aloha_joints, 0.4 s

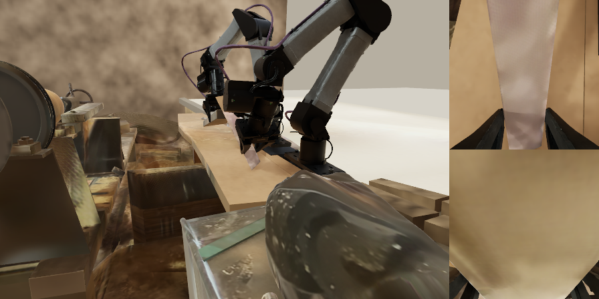R joints -58 101 66 -77 -14 34, 151 -307 98, 1 44 -90, -100 7 2, 75. L joints 0 61 22 -47 35 81, 135 49 63, 6 -57 -82, -99 -13 2, 37. Camera 356 782 263, -19 -95 -25, -98 20 -1
[0.000, 1.056, 0.387, -0.828, 0.605, 1.409, 0.41, -1.006, 1.759, 1.150, -1.341, -0.246, 0.590, 0.83]

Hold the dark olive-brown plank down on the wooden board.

[-0.011, 1.068, 0.378, -0.763, 0.616, 1.394, 0.00, -1.008, 1.741, 1.158, -1.390, -0.261, 0.591, 0.38]
